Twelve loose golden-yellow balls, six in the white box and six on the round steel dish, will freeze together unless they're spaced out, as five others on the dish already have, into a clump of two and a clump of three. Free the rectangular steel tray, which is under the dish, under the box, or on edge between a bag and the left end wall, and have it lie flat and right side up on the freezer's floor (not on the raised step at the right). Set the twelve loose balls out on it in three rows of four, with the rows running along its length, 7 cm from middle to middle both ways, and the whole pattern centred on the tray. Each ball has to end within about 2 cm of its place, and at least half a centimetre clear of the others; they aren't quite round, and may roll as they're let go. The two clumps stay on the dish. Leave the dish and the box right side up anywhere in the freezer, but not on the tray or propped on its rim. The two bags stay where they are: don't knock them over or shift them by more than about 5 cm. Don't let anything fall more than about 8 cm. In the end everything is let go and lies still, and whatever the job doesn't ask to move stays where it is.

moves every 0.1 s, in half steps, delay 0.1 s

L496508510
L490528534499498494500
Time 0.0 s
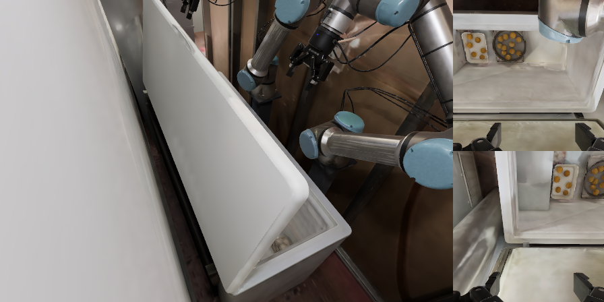C548 R451609581456588482540500408088 L557608426458588479542499409087

L480560568496498491500
L467604604496496483500
L458650630495494478500
L452696642493492474500
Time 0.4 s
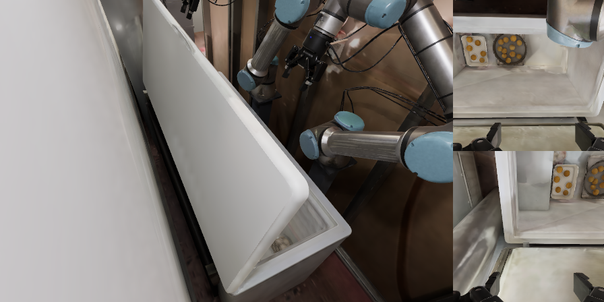C548 R451609581456588482540500408088 L555614433461590478542496410087

L461666610495494478500
L464694601495492475500
L472716584496492473500
L478744571495492471500
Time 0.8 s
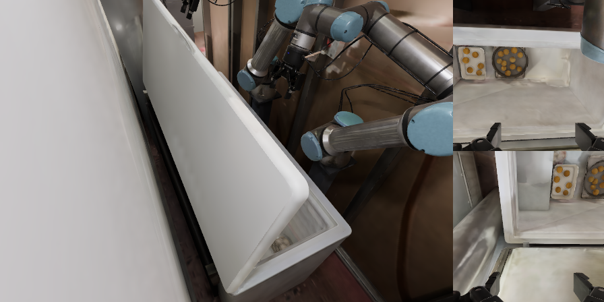C548 R451609581456588482540500408088 L550635448471592475544490411087

L485696550496494476500
L494698532496492476500
L505684515497492479500
L510670504498492480500
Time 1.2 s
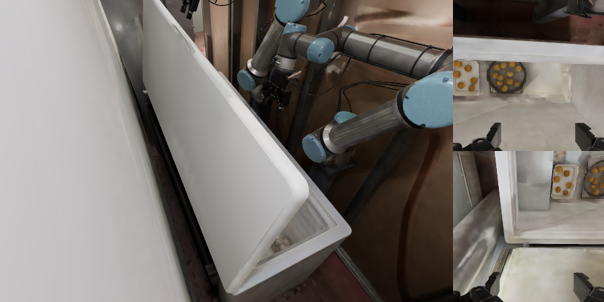C548 R451609581456588482540500408088 L547661456482594473546483413087

L513638499498494485500
L509594496499496490500
L507556497500498493500
L504530498
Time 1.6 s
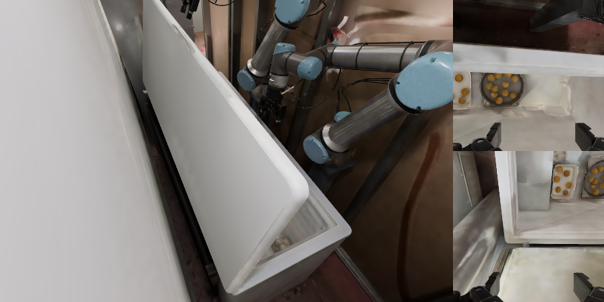C548 R451609581456588482540500408088 L548678456489595472547480414087

L501514498
L501508498
L501504498
hold
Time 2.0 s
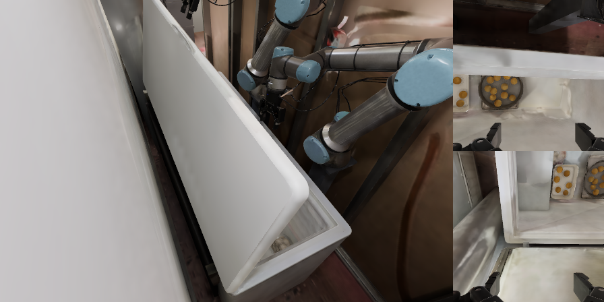C548 R451609581456588482540500408088 L549681456490595472547479414087

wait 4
L496502502
L484510506
L465524513502498497500
L440544519502496494500
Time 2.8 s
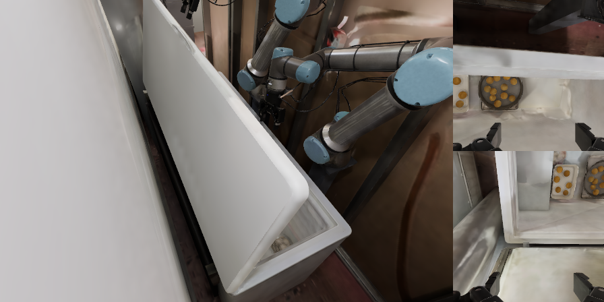C548 R451609581456588482540500408088 L548681456491595472547479414087

L417566523504494490500
L396592519505494489500
L378618510506494487500
L367644493507492485500
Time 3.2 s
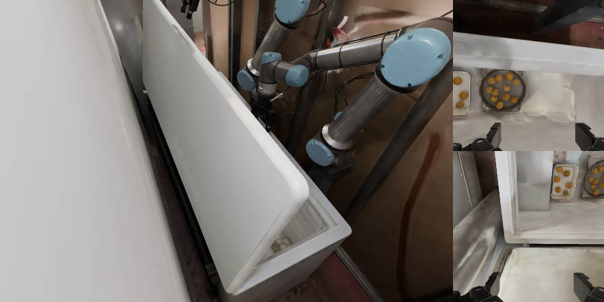C548 R451609581456588482540500408088 L540688458495596472548478415087

L361666476509492487500
L366682457509492487500
L376692442510492488500
L392690431509494489500
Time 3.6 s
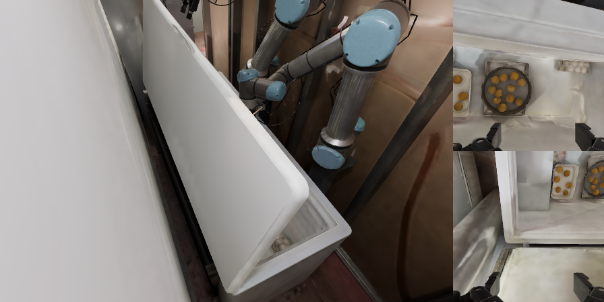C548 R451609581456588482540500408088 L523707456501597475549478416087

L413678428508494491500
L434654432507496493500
L455618445506496494500
L472578463
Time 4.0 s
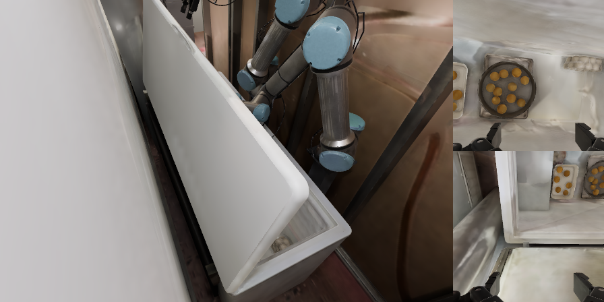C548 R451609581456588482540500408088 L512728448506598479550479416087

L485546479
L492524490
L496510495
L497504498
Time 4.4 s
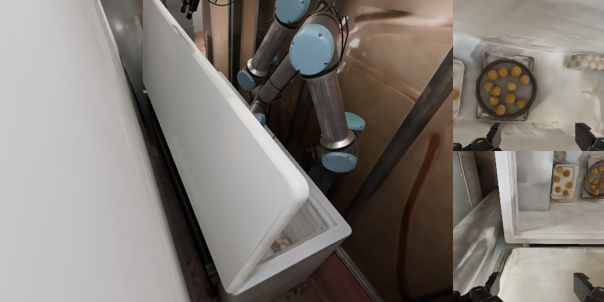C548 R451609581456588482540500408088 L510736445508598480551479416087

hold
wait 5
L495504504
L482514513
L462530526499500497500
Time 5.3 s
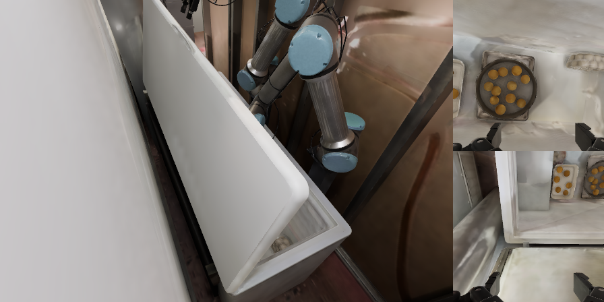C548 R451609581456588482540500408088 L509736445508598480551479416087

L440550542497498493500
L417576559496498491500
L400602571496496488500
L387632584494496487500
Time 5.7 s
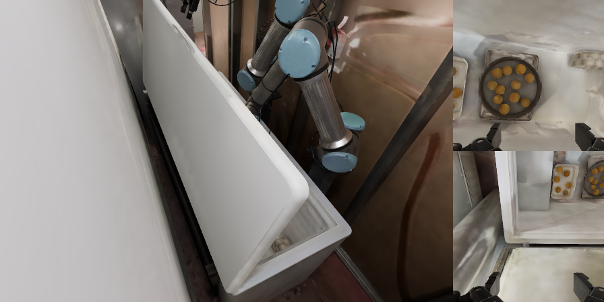C548 R451609581456588482540500408088 L503741449510597480551478417087

L380660592494496484500
L381688597492496483500
L388712597490496482500
L419670574493496486500
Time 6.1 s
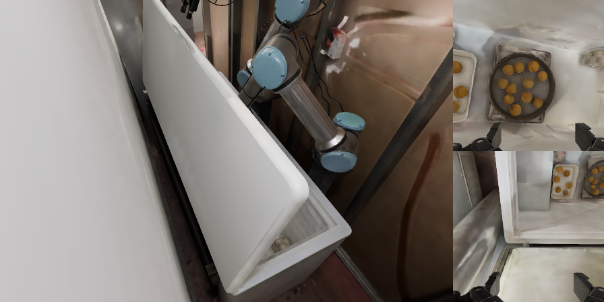C548 R451609581456588482540500408088 L488759460516596478551473418087

L430686569493496486500
L442702565493496486500
L452728564491496485500
L466746561490494482500
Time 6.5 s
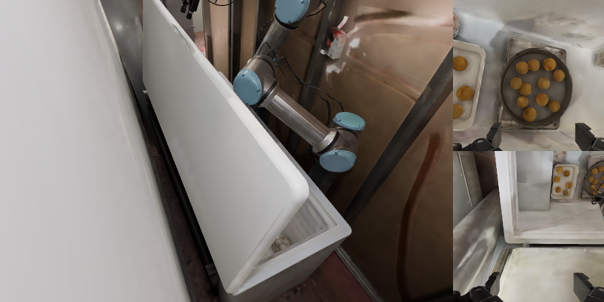C548 R451609581456588482540500408088 L478782469522594475550467420087

L479694544493496486500
L494694536493496486500
L506690528491496487500
L517696522491496487500
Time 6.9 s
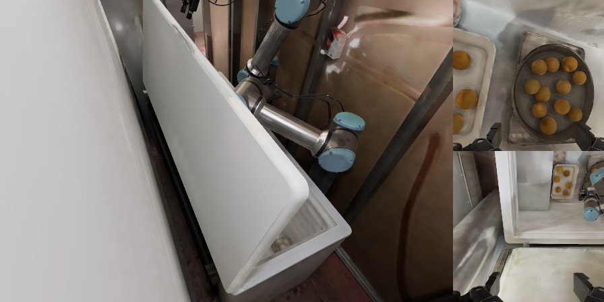C548 R451609581456588482540500408088 L475808475529592472549461422087

L526690519491496487500
L530672512493496488500
L532642506494498491500
L527604503495498492500
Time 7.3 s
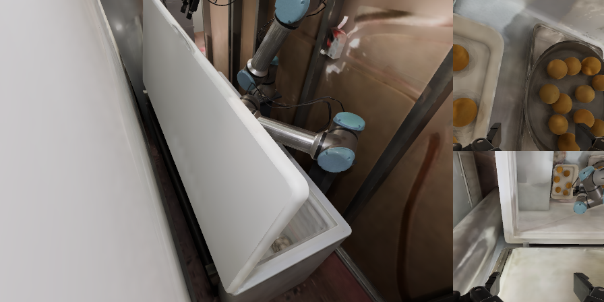C548 R451609581456588482540500408088 L477830478533589470548456424087

L521568501
L514538500
L509520501
L506510499
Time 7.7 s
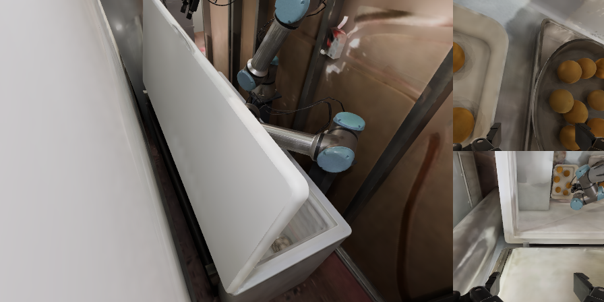C548 R451609581456588482540500408088 L479840478536588469548454425087

L503506499
L503504499
hold
hold
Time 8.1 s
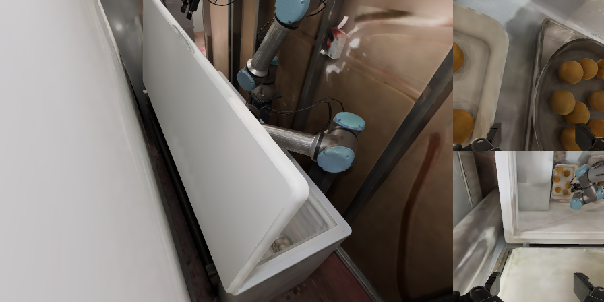C548 R451609581456588482540500408088 L479841478536588468548454425087

hold
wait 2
L504508498500500500460
L509518494500500500460
L514528490500500500460
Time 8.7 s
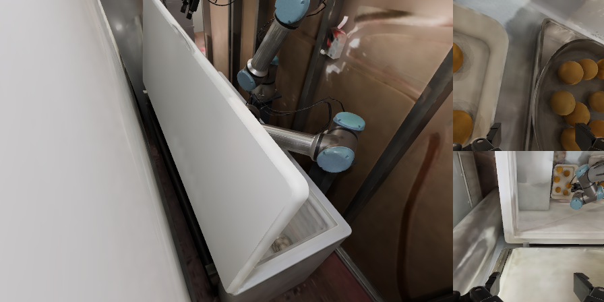C548 R451609581456588482540500408088 L480841478536588468548453425087

L515534488
L516536486502500501460
L516538486502500501461
L516538486502500501473
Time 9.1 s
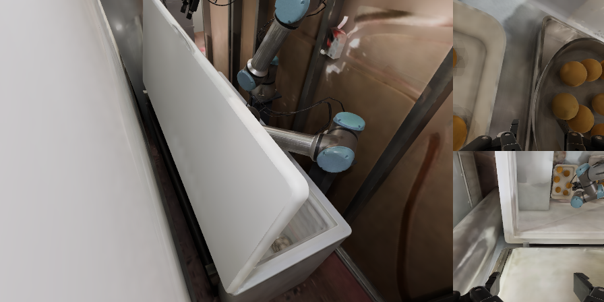C548 R451609581456588482540500408088 L482845476536588468548453425047

L517540485500500500473
L512530489500500500485
L510530488
L509528489
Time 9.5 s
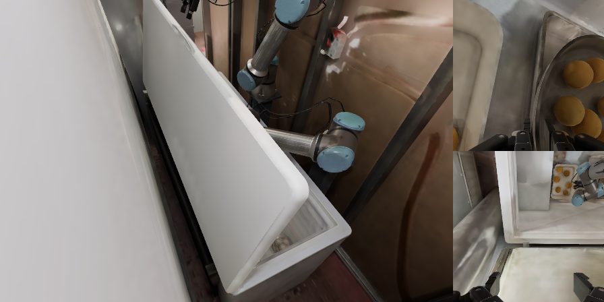C548 R451609581456588482540500408088 L484850475536588469548454425020

L508522491
L505520492
L505520492
L504514493
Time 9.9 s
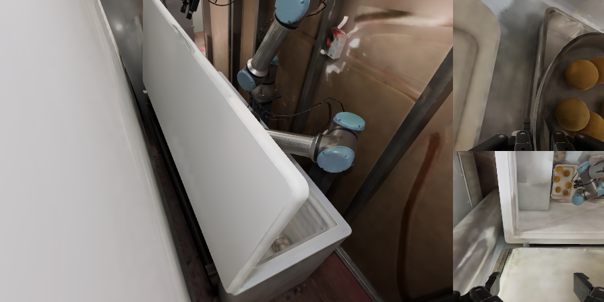C548 R451609581456588482540500408088 L485852474536588468548453425020

L503510495
L500506496
L499504497
L498500499499500502480
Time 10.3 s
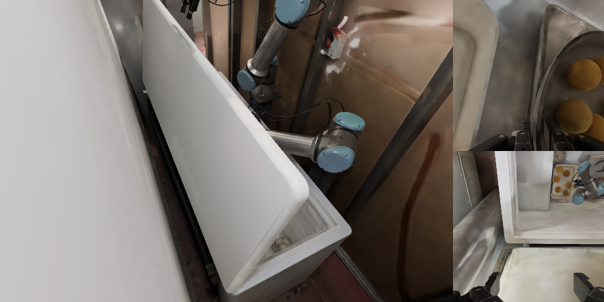C548 R451609581456588482540500408088 L486854473536588469548453425020

L498500499499500502480
L498498499499500502480
hold
L500496500500500500493
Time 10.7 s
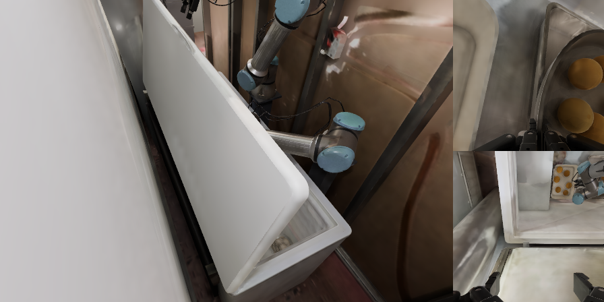C548 R451609581456588482540500408088 L485854473536588468548454426006

L500494500500500500494
L500488500500500500494
L499482502
L498470503
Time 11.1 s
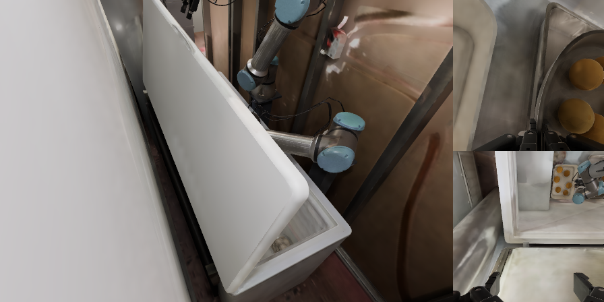C548 R451609581456588482540500408088 L486854473536588468548453426006

L495462504
L495454504
L495450504
L495460504
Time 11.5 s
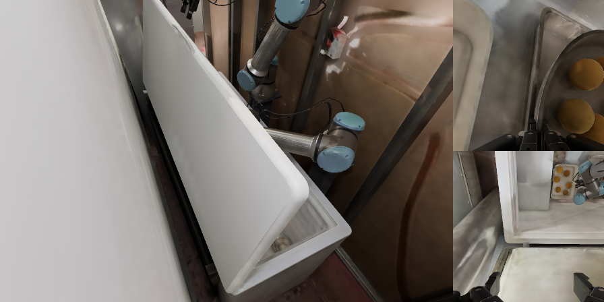C548 R451609581456588482540500408088 L486850473536588468548453426006

L495472504
L495482504
L496490502
L496492502
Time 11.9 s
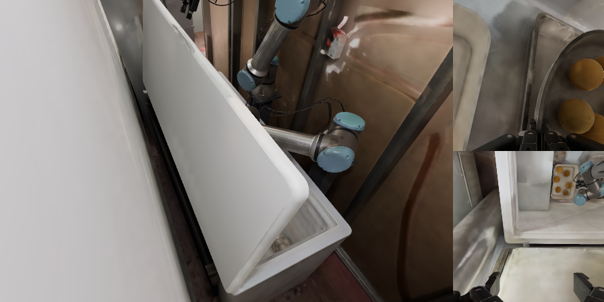C548 R451609581456588482540500408088 L486847473536588468548453426006

L496494502
L496496502
L498496503
hold
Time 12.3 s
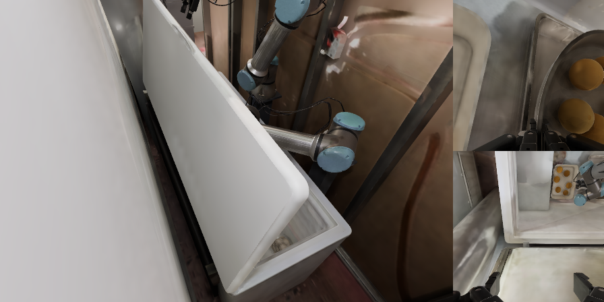C548 R451609581456588482540500408088 L486846473536588468548454426006

hold
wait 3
L506502480
L521502426501502498494
L547498356
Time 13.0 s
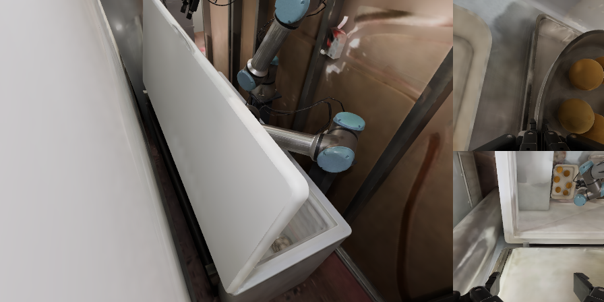C548 R451609581456588482540500408088 L486846473536588468548454426006

L576490288500506500494
L605478249500506500494
L593478296
L600470310
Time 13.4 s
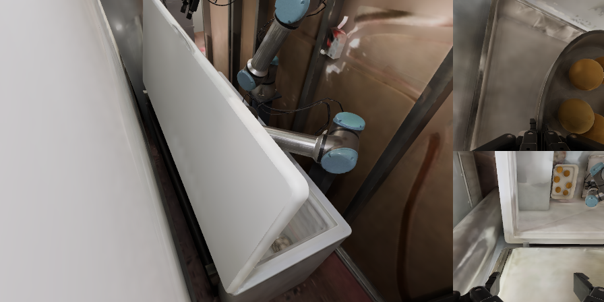C548 R451609581456588482540500408088 L493845451535588468547454425006

L584472354
L561478397
L539486435
L521492464
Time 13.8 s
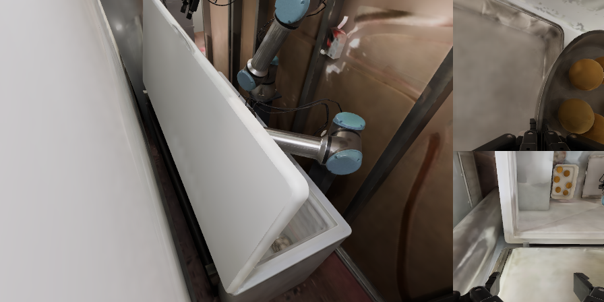C548 R451609581456588482540500408088 L503842433535588468546454424006

L510496480
L504498490
L502498494
hold
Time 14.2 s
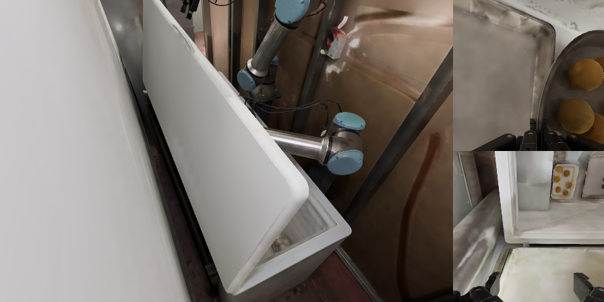C548 R451609581456588482540500408088 L505841430535588468546454424006

hold
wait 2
L508520462500502500494
L531562373500506500494
L564602289500508500494
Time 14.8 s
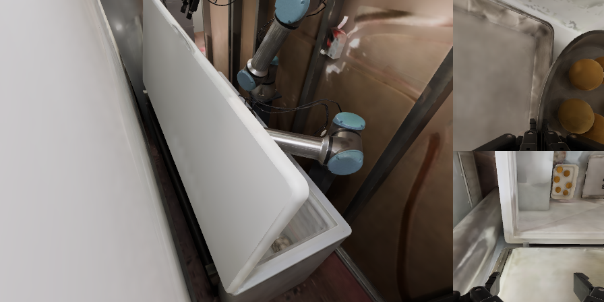C548 R451609581456588482540500408088 L505842428535588467546454424006

L564596306500508500494
L573592314498506499494
L556562375
L539540420
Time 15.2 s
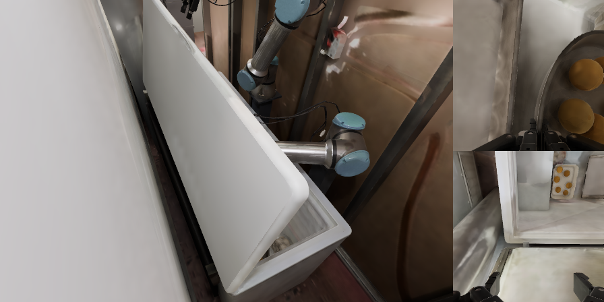C548 R451609581456588482540500408088 L511852405533588466543454423006

L525524457
L516514479
L511508490
L508506495
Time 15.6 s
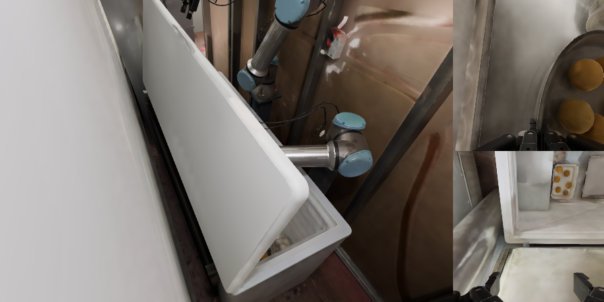C548 R451609581456588482540500408088 L515856398533588466543454422006

L506504499
L503502499
hold
hold
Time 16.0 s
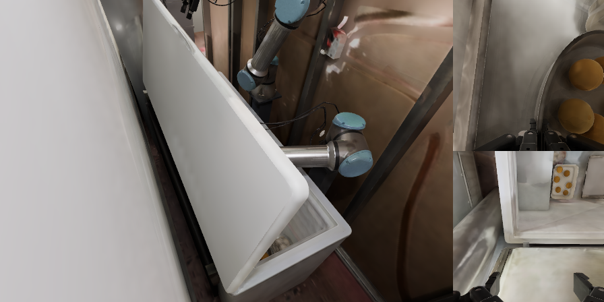C548 R451609581456588482540500408088 L516856398534588466543453423006

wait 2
L499510502
L500520500
L500526500
L501528498
L501526498
L501522498
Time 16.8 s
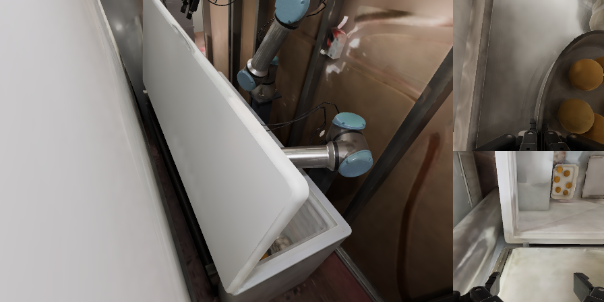C548 R451609581456588482540500408088 L515859398533588466543453423006

L500520500
L500518500
L502512501500500500514
L502508501500500500510
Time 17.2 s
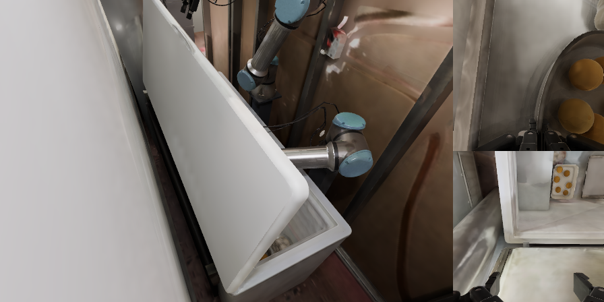C548 R451609581456588482540500408088 L515861398533588466543453423006

L502504501500500500510
L500502500500500500510
hold
hold
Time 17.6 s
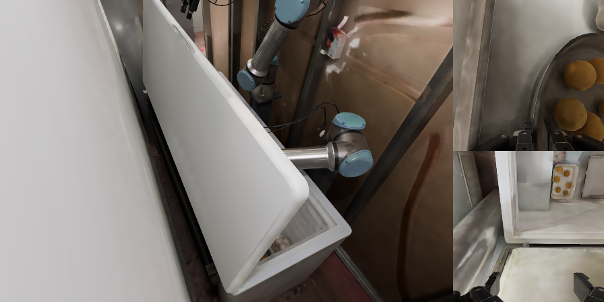C548 R451609581456588482540500408088 L516862398533588466543453423016

hold
hold
hold
hold
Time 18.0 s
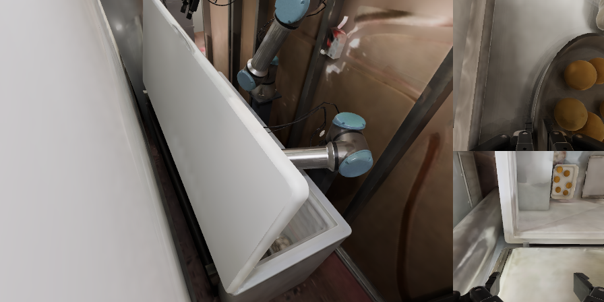C548 R451609581456588482540500408088 L516862398533588466543453423016

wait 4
L494482506
L487464513
L474430526500500500540
L458400540502500501540
L452382545502500501540
L449372550502500501540
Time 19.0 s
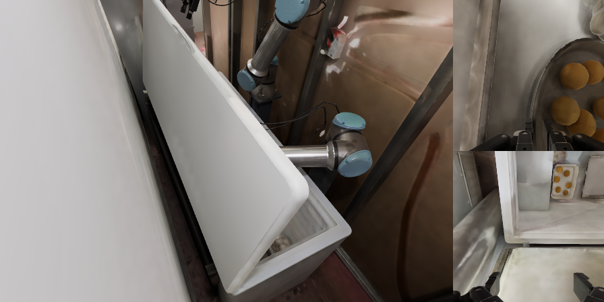C548 R451609581456588482540500408088 L514855400534588466543453423023

L453386544500500500533
L462404537500500500518
L472434525500500500507
L482458517500500500507
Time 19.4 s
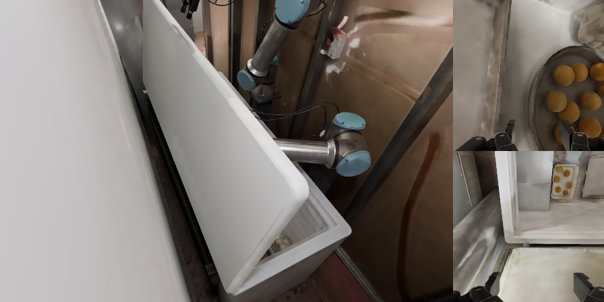C548 R451609581456588482540500408088 L508842405534588466543454422059

L487476509
L492486505
L493492503
L494494501
